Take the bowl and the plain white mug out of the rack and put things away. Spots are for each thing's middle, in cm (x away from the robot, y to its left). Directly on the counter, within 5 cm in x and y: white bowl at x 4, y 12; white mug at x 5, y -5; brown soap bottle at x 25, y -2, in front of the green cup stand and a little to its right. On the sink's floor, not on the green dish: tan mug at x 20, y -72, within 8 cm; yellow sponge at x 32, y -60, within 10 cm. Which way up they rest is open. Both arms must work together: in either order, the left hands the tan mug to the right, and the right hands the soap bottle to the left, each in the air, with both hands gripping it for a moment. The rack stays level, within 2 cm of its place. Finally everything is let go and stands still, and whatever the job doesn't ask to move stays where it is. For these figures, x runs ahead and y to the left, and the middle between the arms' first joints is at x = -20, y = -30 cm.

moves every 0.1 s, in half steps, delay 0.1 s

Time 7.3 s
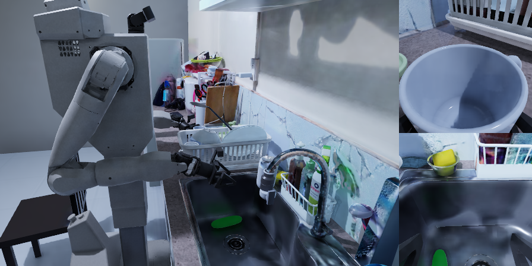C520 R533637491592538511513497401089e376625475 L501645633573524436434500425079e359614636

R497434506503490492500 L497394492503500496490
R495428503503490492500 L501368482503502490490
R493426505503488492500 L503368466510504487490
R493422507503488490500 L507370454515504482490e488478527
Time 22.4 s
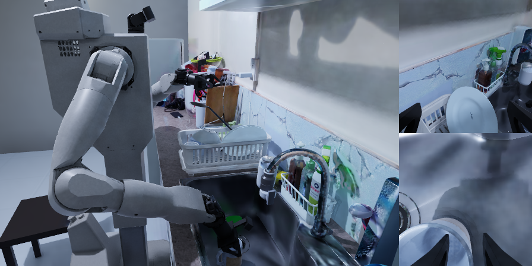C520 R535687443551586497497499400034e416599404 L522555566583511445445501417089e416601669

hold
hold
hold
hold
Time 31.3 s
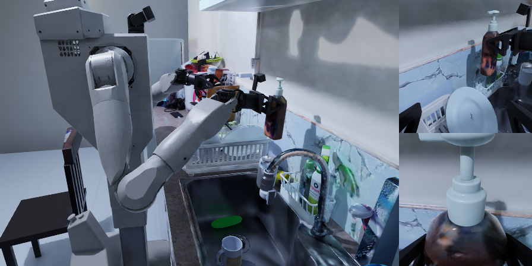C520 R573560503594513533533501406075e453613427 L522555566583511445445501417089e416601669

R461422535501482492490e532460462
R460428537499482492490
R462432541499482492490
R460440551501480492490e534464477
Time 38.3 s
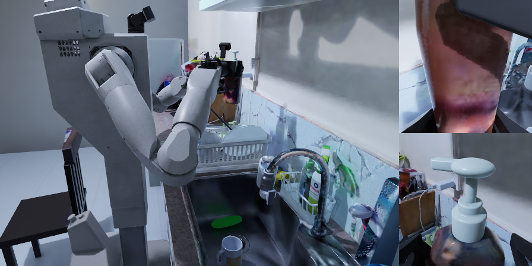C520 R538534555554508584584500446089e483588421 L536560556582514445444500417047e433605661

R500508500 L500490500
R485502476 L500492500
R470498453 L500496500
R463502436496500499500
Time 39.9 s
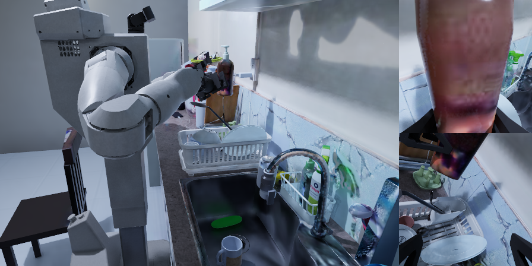C520 R519555530551534579580447471089e454553386 L529555579587509452452500413047e412589679

R473554474466492481500 L474524567503494505490e415432540
R468560483464492481500 L474532569503494507490
R465560491465492479500 L471534575499492506490e403428528
R457562504468492481496 L468546580501492506490e391442516
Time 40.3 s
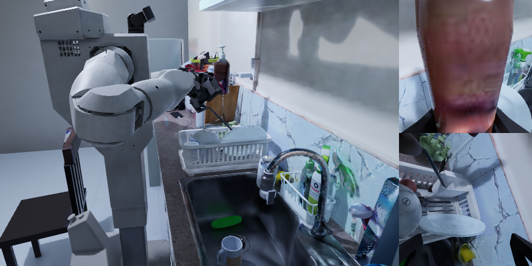C520 R514566525553545572571430491089e450547384 L526555590589510455455500411047e400579685

R456562514472492484500 L465554590501490504490e377464500
R454560524476492484493 L462568596499490504490e365486482
R456556528478492485500 L461580603501488504490e355500471
R455552532478492487494 L460598607499486504490e348510460
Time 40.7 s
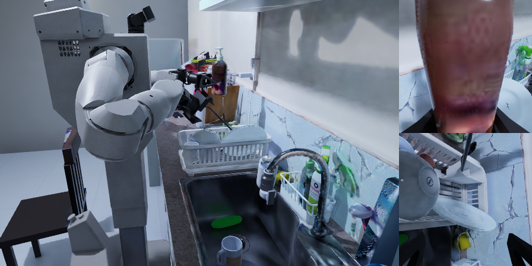C520 R507579527557552564561421510082e452556387 L523558596590510457457500410047e391576686

R457550532480492487500e520592541 L462614612499486504490e345518451
R476520525492496489494e510562528 L465606600501486506490e365514456
R472530524489496492500 L466620596501486506490e369516453
R465548521479494489500 L465630590501486506490e376518450
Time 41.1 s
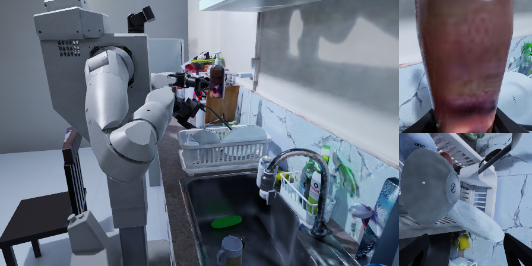C520 R500588531559556559554419523075e455571393 L521564603591509460459500409047e381578683

R465542529482494485500 L468640580501486506490e388520447
R471532530486494486500e512570544 L472646571501488506490e402524449
R487518518491496493500e496552528 L475642559499488506490e422524452
R492508511 L482626544497490506490e445522460
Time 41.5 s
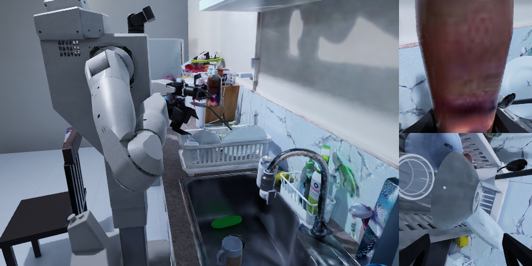C520 R493596535562558553545418535074e458580399 L518581613593510465464502407047e369581677

R496506501 L488596525497494506490
L493568517
Re475522504 L496566516500496500490
Re469528506 L494578515e484524473
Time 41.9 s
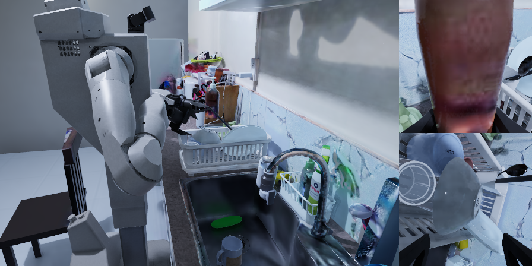C520 R493596536562557554545418536074e457584400 L516598618594511468468501405047e362584671

R496506501e469530508 L494580513e486530470
R491510505 L498570514498496500490
L500570512
R507494497 L501570508
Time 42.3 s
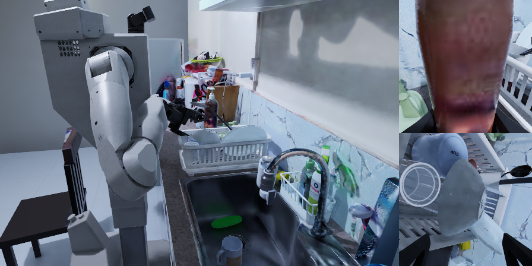C520 R492598536560559554547419536074e453587401 L514614621595512470470500405048e360589667

R505496497e467528507 L501570506
Re460534510 L501568504
R492506503e462534513 L502542502
R492506503 L501536504
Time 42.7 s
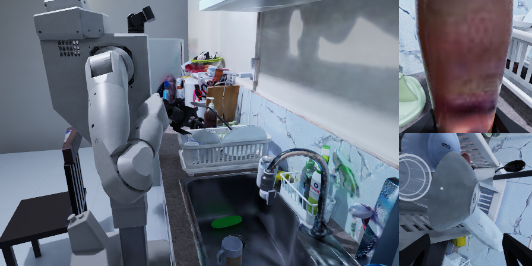C520 R493596536562557553545418536074e450589402 L514627621595512471470500405048e360593664

R504496499 L502532500
R508494497e473522508 L502540500
R505498497e464528511 L500532500
R494506501 L500522500
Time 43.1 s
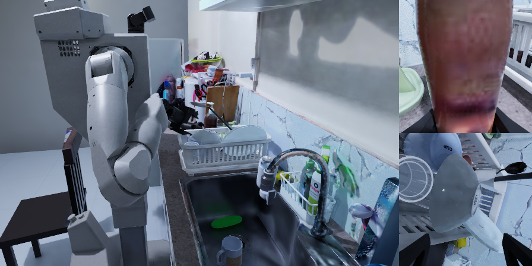C520 R494595536563557553544418536074e448592403 L514634622595512471470501405048e361596662

R492506501 L500518500
R506494499 L500518500
R508494497e468526514 L500518500
Re461530515 L500516498
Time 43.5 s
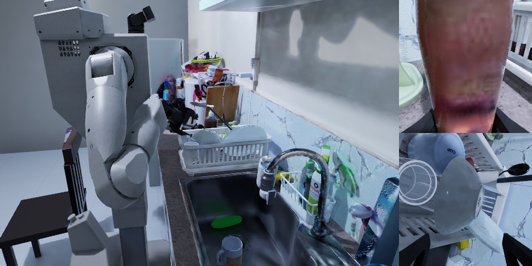C520 R493596536562558553545418536074e444595404 L514638622595512471470501404048e361597660

R494506501 L500516498
R492508501 L500516498
R507496497 L500510500498498500533
R507494497e483514508 L500506500498498502533
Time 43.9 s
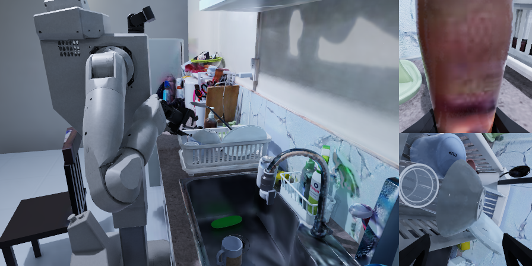C520 R492597537561558554546419536074e440598406 L514640622595511471470501404048e362599659

Re481514507 L498506500498500502530
R496504501 L496516499499500506510
L494520501501500506500
L494520501501500506500
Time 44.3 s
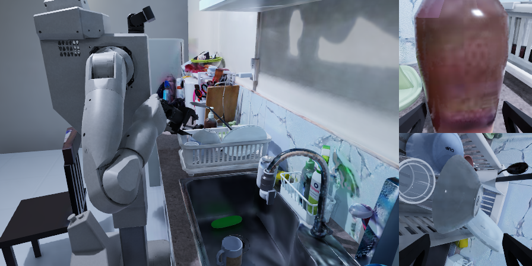C520 R493596536562558553545418536074e439599406 L515638621595509471471501404078e362599659

L494514501
L496512499
L498508500
L498504500
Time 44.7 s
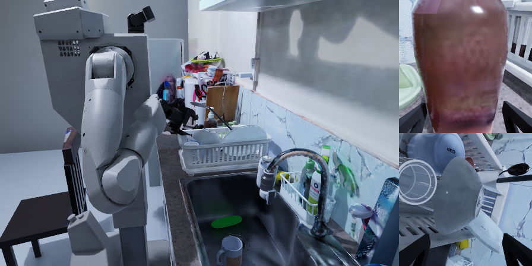C520 R493597536561558554546419536074e439599406 L515638621595509471470501404078e362599659

hold
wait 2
R507516505499498496495 L481498505
R513534510495496493495 L462496511
R515548510493494491495 L445498514
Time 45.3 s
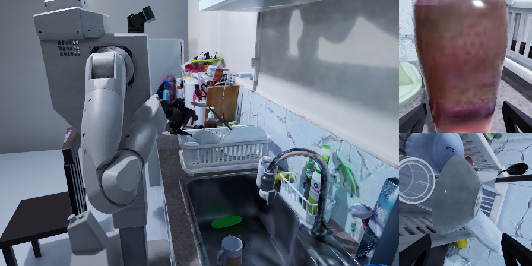C520 R494598536563557553543418537070e438599406 L513639622595511471471501404078e360598659

R514548512493492491500e479512507 L442496510
R518540513497494490494e477514509 L446488508504502499500
R514538516501498492495 L452484507507502497500
R516526516505500491491 L461472502513502496500
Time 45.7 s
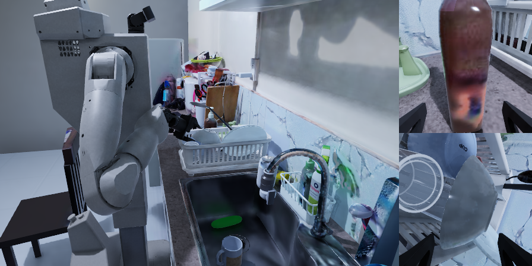C520 R497606539564554554536416542063e435601407 L504637625595511471470503405078e353590662

R516522516509500491494 L467464501519504495500
R511514510507500495500 L479452495523506491494
R505512505 L487450494525506492495
R502506502500500502494 L489448490525506492493e477484493
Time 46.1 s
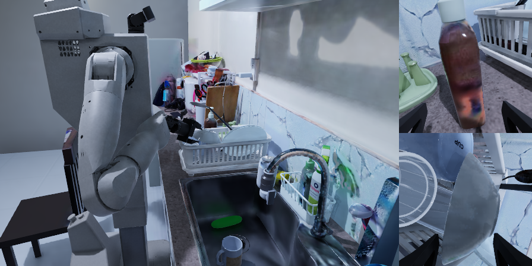C520 R500609541567548557531413538055e433603409 L499629626595510470469518407075e349583664

R500502502500500500494 L489446492527506492500e472492484
R498502500500500500487 L489448494526504490495
R498502500500500500487 L487452492525506492500
R500502500500500500487 L489452492527506492494e470508469
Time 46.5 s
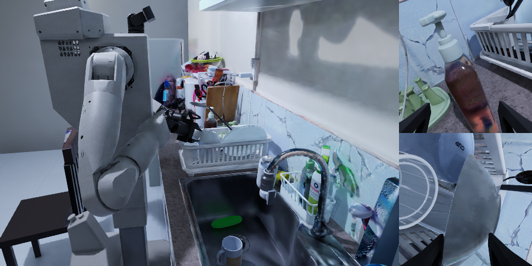C520 R500610542567548556531413538041e432603409 L498618626594509468467538413069e345580663

R500500500500500500487 L493446493528506490500e466522455
R494496501510490499487 L493442495526504490495e465528446
R488496502520480501487 L493442495526504490500
R486506500508480489487 L494442497526504488495
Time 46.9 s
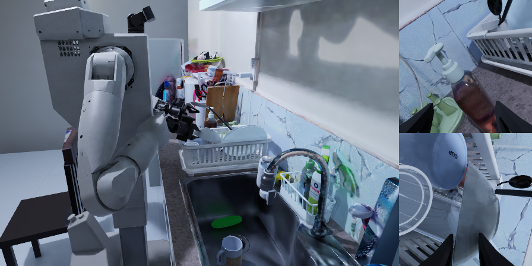C520 R499608543564544563529410533023e432602408 L497608625593510466466556424063e340582657

R488508502495484477488 L493448495528506490500e481520463
R496490512494490469489 L491452493527506492495e479534448
R506478511497494465491 L494446497526502490500e482538445
R519460509503500462492 L499440496526502486495
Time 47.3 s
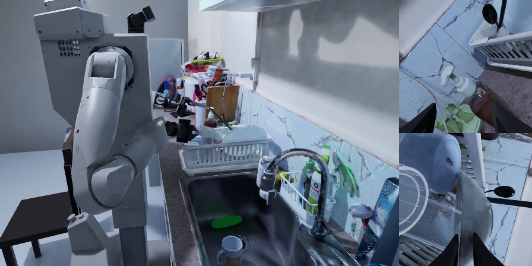C520 R498606544564532569509407535014e430598404 L495599624593511464467572439057e337583653

R527446510509502463493 L499446494526504488500
R520446505522500475494 L499452490528506488500e501534466
R510450501532496486495 L498456486528506490500e505550452
R503458492537494495495 L501454490524502485500
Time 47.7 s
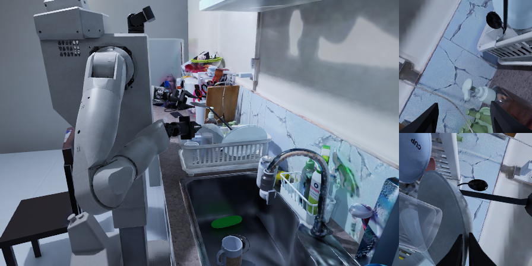C520 R501598546568512572490404526006e430598404 L495590623592512463471585456053e336586649

R497464490538494500495 L504450488525504483500
R495462491538492500495e471496494 L506458485528506486495e518542470
R493460493540492500504 L507462483528506486495e524556459
R494464489533490497500 L508456487525504481496
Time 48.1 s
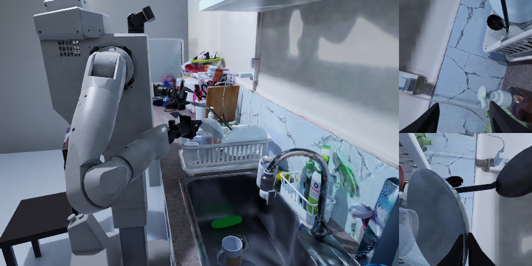C520 R501592544565493576490400499006e427596402 L496582621592512463477594474050e338593644

R496470487522488491500 L508462485525504483500
R503470478509488483500 L507468481526506486500e525534483
R506472473503490478500 L507468479528506486500e529540478
R504474474499488478500 L509462481527504484500
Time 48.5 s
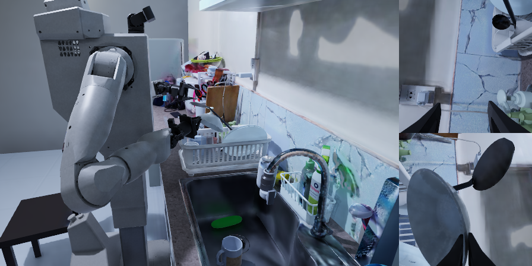C520 R500587541558480579485402486006e425593399 L497576619592510462486599492048e342600641

R503476476499488478500 L509466481526504486500
R506472475499488476500 L507468481526506486500e526518502
R506468475499488476500 L507470479526506486500e528522500
R516464472507494493500 L509466481527504484495
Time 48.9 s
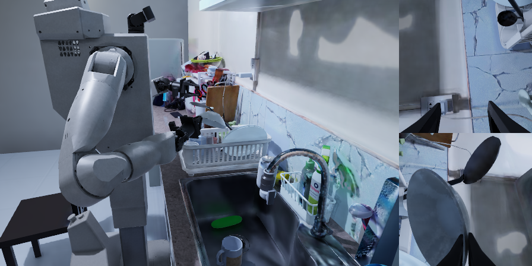C520 R501585537549475584474404486006e429585394 L499571616592508461496599511048e347604640

R526456471517502509500 L507468481526504486495
R535448467523506520500 L507468479526506486500
R531442466525504524500 L507468477528506486500
R531442464525504524500 L507470479528506486500
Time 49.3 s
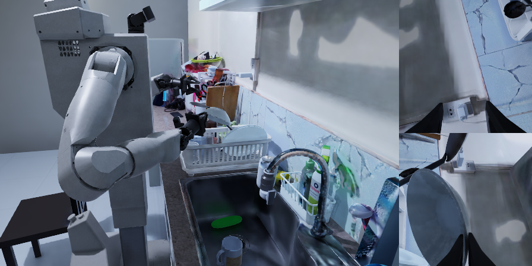C520 R508578531552471580483404477006e431579391 L501565613592507461505595529044e352606643

R532442462525504524500 L507468479528506486500
R532442462527504524500 L507470479528506486500
R531442464527504524500e502470486 L507470477528506486500
R531444466525504524500e504472488 L509472477528506486500
